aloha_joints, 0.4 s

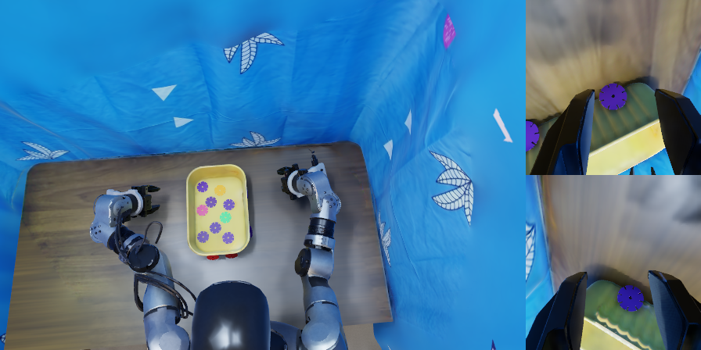R joints -69 -8 -38 48 94 36 -71, 405 -91 70, 37 40 -84, -86 -20 -47, 38. L joints -82 29 103 51 -34 67 76, 369 241 73, 37 -36 -86, 90 -8 42, 39. Camera 75 -44 1091, 32 0 -95, -4 -100 -1
[-1.430, 0.509, 1.799, 0.896, -0.599, 1.162, 1.319, 0.48, -1.210, -0.132, -0.655, 0.830, 1.647, 0.623, -1.231, 0.46]

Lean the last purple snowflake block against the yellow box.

[-1.441, 0.505, 1.795, 0.881, -0.597, 1.161, 1.325, 0.46, -1.210, -0.132, -0.655, 0.830, 1.647, 0.623, -1.231, 0.47]
